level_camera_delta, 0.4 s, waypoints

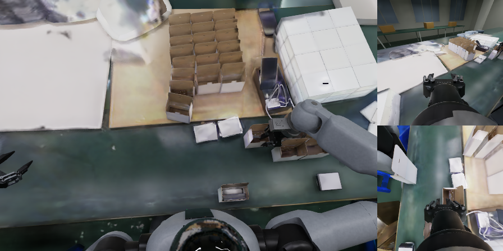R 299 1089 271, -25 97 -4, -10 1 100, 24. L -568 918 175, 36 57 74, 90 2 -44, 73. Camera 1178, 0 95 30, 100 0 0

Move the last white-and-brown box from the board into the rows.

R534418505501500500501 L562495573495529510452
